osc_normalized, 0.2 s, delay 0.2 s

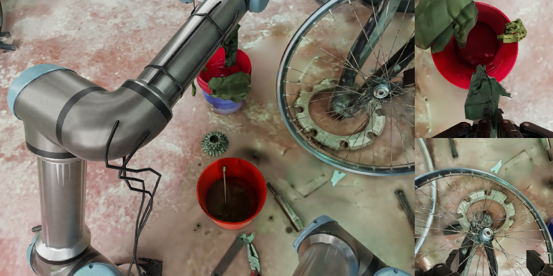R 373 -377 432, 48 -2 -88, 3 100 -1, 88. L 758 12 312, 24 -11 -96, 55 84 4, 9. Camera 5 15 882, 49 8 -87, 2 -100 -8

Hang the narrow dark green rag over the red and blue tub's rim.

[0.000, 0.000, 0.000, 0.000, 0.000, 0.000, -1.00, 0.013, -0.011, -0.072, -0.006, 0.004, 0.016, 1.00]
